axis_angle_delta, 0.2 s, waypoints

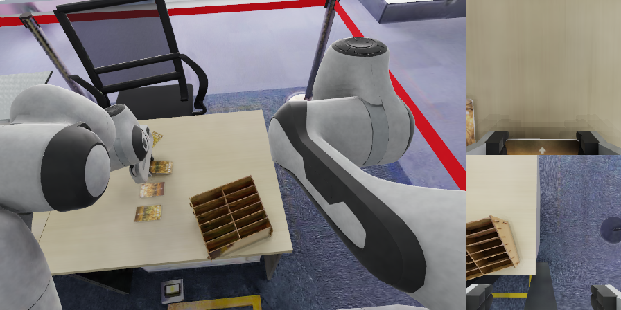R 336 -253 309, 1 -2 -100, 0 -100 2, 78. L 572 233 23, -1 -6 -100, 100 -1 -1, 53. Camera 34 -61 777, 59 -2 -81, -9 -100 -4

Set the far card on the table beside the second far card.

left position: 0.1 0.3 -0.8; rotation: 0.95 -0.26 0.16 3.2; gripper: 5.0
